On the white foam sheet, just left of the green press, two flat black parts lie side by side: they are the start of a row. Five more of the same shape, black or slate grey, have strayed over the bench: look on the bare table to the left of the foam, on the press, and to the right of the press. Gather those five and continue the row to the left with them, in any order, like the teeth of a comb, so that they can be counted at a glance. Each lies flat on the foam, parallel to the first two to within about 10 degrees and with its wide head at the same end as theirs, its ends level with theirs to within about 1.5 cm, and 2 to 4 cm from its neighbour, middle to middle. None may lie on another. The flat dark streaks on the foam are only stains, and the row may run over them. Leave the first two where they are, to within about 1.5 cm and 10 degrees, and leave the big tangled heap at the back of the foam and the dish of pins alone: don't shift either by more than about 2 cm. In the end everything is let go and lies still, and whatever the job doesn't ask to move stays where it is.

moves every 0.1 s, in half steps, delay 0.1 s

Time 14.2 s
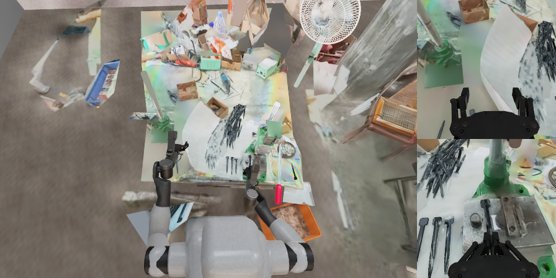C566 R564841356515552584598501482005e597777239 L456791377511560579599499486073e439778251

R499506496
R499506496
R499504496498500501505
R499504496
R499506498
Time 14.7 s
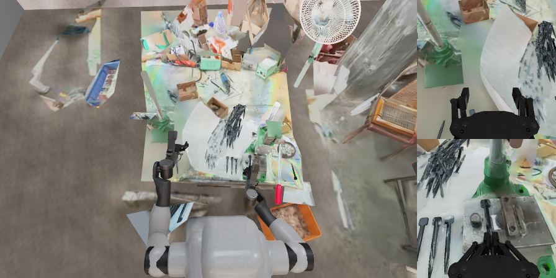C566 R564841356515553584598500482005e597777239 L456791377511560579599499486073e439778251

R499506498
R499492498
R499480498
R500460500
R499444504
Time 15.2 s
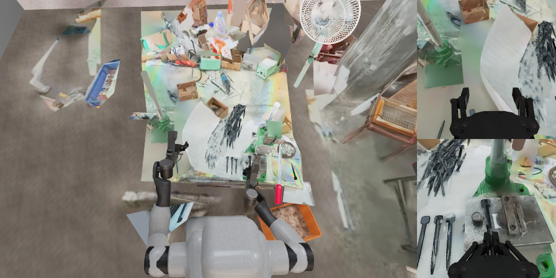C566 R563839356515554583598500483005e597777238 L456791377511560579599499486073e439778251

R481448505504502505500
R462456506503502510500
R427478506500500516500
R401492511501500520500
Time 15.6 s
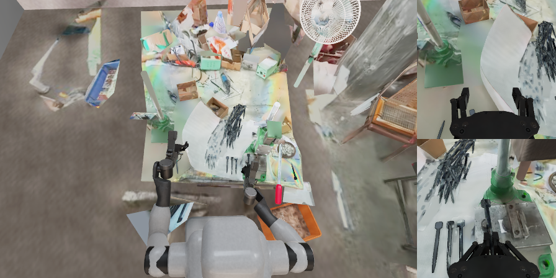C566 R558832356513555583598504482005e596777238 L456791377511560579599499486073e439778251

R383520512500502523500e411526510
R377540511501502525500e399524511
R390552507500502523500
R407554509499502519500
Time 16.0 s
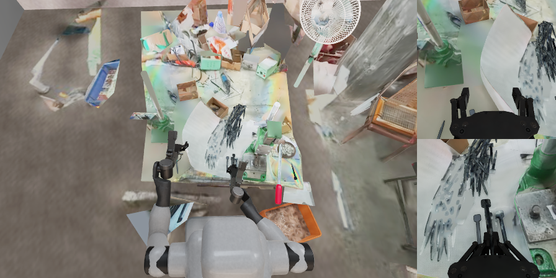C566 R535837357504556583596521481005e581781240 L456791377511560579599499486073e439778251

R432550508499500513500
R454546506500500508500
R480534503
R488522503
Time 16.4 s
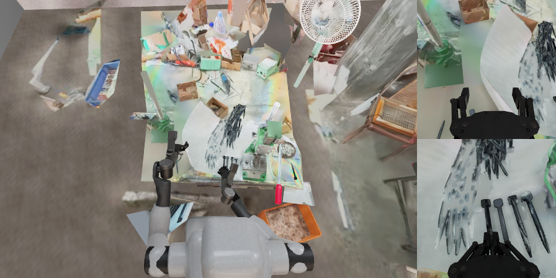C566 R522848358499557582594528481005e571782244 L456791377511560579599499486073e439778251

R495506505e505498517
R498498507e510498514
R502492508
R502494506
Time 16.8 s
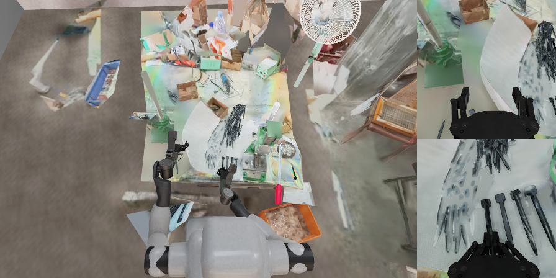C566 R521850358499557582594529481005e570782246 L456791377511560579599499486073e439778251

R502494506
R502494506
R501496504
hold
hold
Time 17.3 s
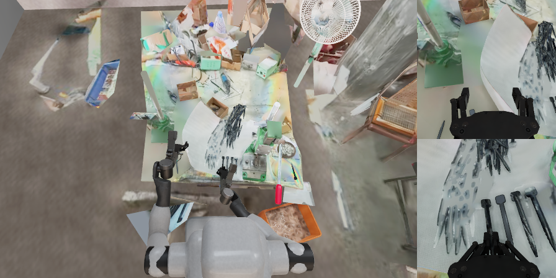C566 R521850358499557582594529481005e570781247 L456791377511560579599499486073e439778251

hold
R501500502501498502500
R502502506502496501500
R501502504502498501514
R501500502500500500514
R498500501500498500511e511498511
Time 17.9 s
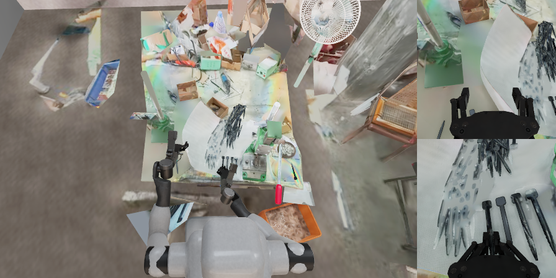C566 R521850359498556583594530482012e571781247 L456791377511560579599499486073e439778251

Re511498509
hold
hold
R499502496
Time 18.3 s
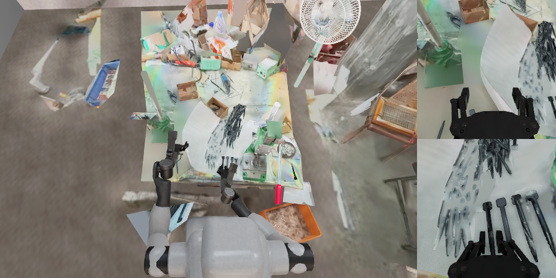C566 R521849360498555583594529483018e572781248 L456791377511560579599499486073e439778251

hold
hold
hold
hold
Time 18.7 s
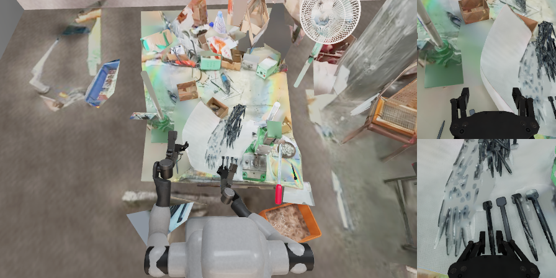C566 R521849359497556583594530483018e573781248 L456791377511560579599499486073e439778251

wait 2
R507488496501498502500
R514476490501494504500
R540462470507484509500
R562454456512476513500
R587456441516472514500
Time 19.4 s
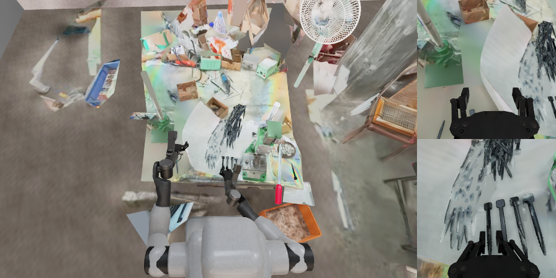C566 R526844355487553584593535493018e584780242 L456791377511560579599499486073e439778251

R592452435521468517500
R605460438518470514500
R613468444513474511500
R622482462506478507500e578438466
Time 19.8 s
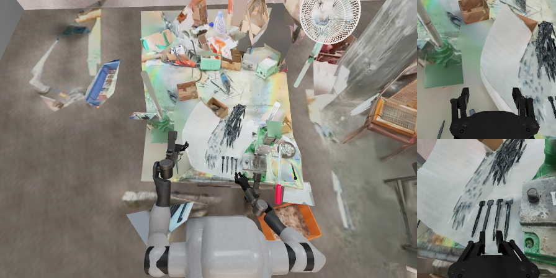C566 R544835343462539584587545518018e609770230 L456791377511560579599499486073e439778251

R630498476498482501500e561444479
R637514500486490494500
R636522512476492488500
R631520522469492484500
